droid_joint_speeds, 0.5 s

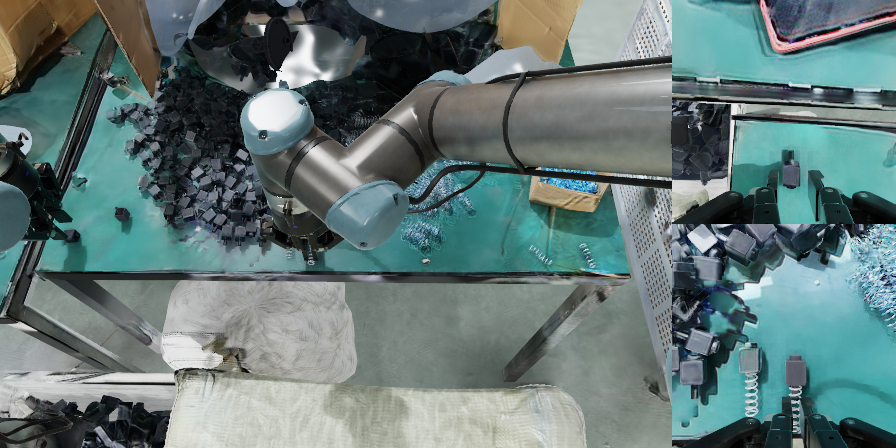R joints 138 -55 93 -128 -90 -132, 342 98 19, 0 0 -100, 0 -100 0, 10. L joints 75 -91 140 -138 -90 71, 372 512 43, 0 0 -100, 100 7 0, 28. Camera -1 -10 716, 49 9 -87, 5 -100 -7

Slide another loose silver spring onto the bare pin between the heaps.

[0.00, 0.00, -0.01, 0.01, 0.00, 0.00, 1.00, 0.00, 0.05, 0.02, -0.07, 0.00, 0.00, 0.68]
